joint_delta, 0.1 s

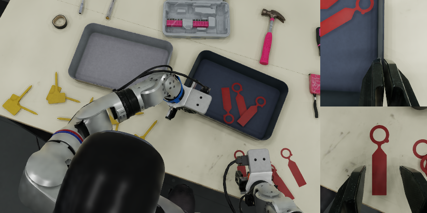R joints -19 -97 66 -24 80 8 -8, 185 -240 39, 45 19 -87, 37 -93 -1, 41. L joints -60 5 -49 41 9 23 -58, 305 -68 39, 3 -54 -84, -98 13 -12, 3. Camera 15 -63 925, 29 9 -95, 30 -95 0

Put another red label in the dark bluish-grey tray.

R505498504495504504495501 L500500500500500500500497
